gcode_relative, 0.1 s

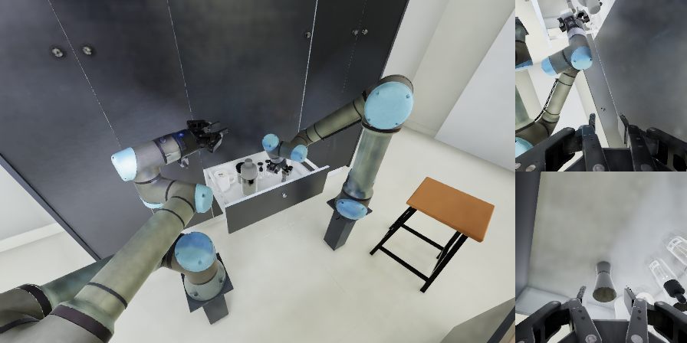R 328 -188 84, 21 -45 -87, 90 43 0, 57. L 217 186 498, 31 -95 -2, 90 29 33, 35. Camera -400 377 821, 68 -37 -63, -48 -88 0

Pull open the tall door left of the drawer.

T1 G91 G1 X-1.3 Y2.4 Z5.5 A0.0 B0.0 C0.0 S57.4
T2 G91 G1 X0.0 Y0.0 Z0.0 A0.0 B0.0 C0.0 S35.0
